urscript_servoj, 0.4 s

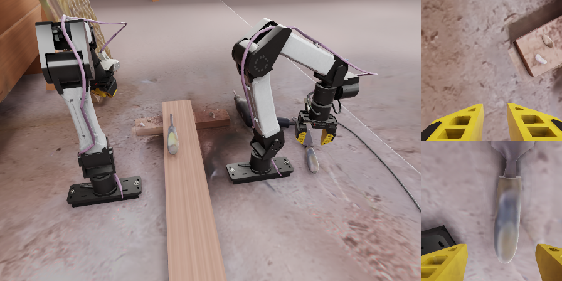R joints -80 73 45 -64 0 -63, 30 -408 82, -1 2 -100, -30 -95 -2, 57. L joints 4 83 69 -58 10 27, 315 222 168, 32 -16 -93, -43 -90 1, 20. Camera -666 57 632, 80 -16 -58, -20 -98 0
servoj([-1.3989, 1.2740, 0.7871, -1.1113, 0.0035, -1.0927]) # right
rq_move(102) # right
servoj([0.0684, 1.4484, 1.2081, -1.0122, 0.1787, 0.4779]) # left
rq_move(201) # left

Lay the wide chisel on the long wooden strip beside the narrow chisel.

servoj([-1.4060, 1.3339, 0.6799, -0.9202, 0.0030, -1.0686]) # right
rq_move(98) # right
rq_move(198) # left
